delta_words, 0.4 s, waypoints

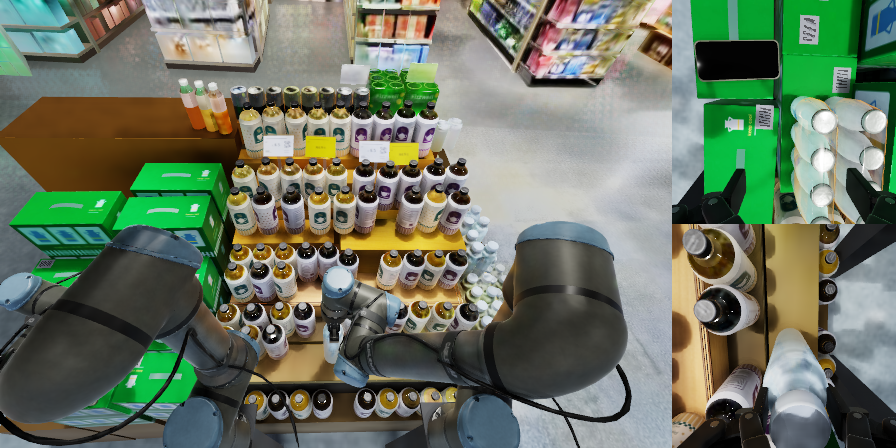R 10 947 360, 0 100 0, 1 0 -100, 53. L -646 891 329, 0 99 11, -8 -11 99, 88. Camera 1259, 1 77 64, 100 -2 0

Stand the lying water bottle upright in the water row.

R right 131 up 107 away 21 tipaway 0 close 40 L right 0 tipaway 0 close 1
